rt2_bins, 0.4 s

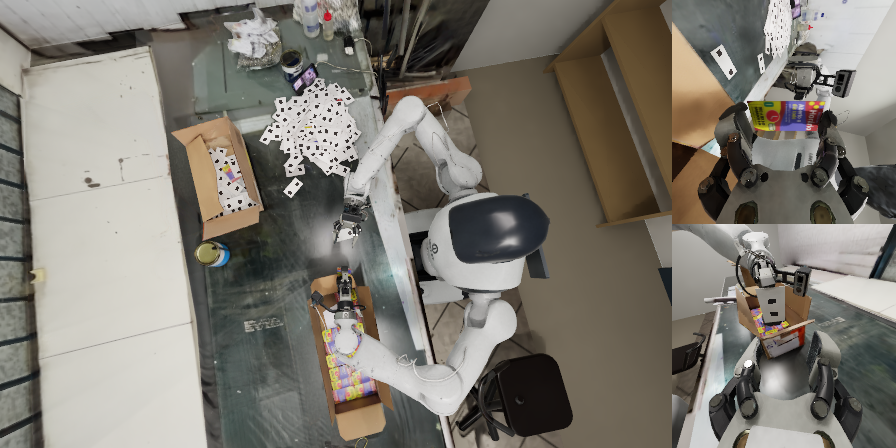R 432 -62 262, 35 94 0, 93 -35 -7, 66. L 442 40 264, -10 -94 -31, -3 -31 95, 90. Camera 475 48 1388, -2 -17 -99, -99 12 0

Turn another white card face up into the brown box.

0 124 112 86 66 182 72 115 130 193 106 220 117 142 106
